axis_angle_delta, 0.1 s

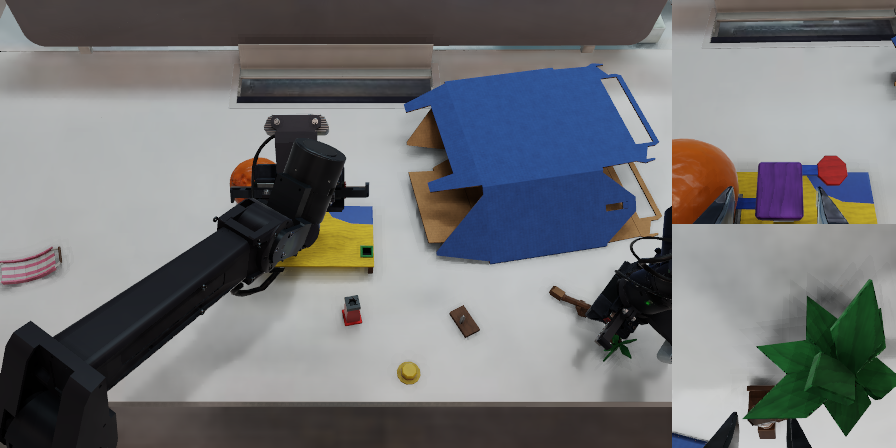R 379 -358 40, 21 23 -95, -75 66 -1, 26. L 507 64 185, 82 1 -58, 1 -100 0, 43. Camera -3 10 867, 53 1 -85, 1 -100 -1

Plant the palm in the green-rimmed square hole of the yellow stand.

right position: 0.3 0.0 -0.8; rotation: -0.93 0.35 -0.10 0.7
left position: 0.8 -0.3 -0.6; rotation: 0.35 -0.36 -0.87 0.9; gripper: 4.2
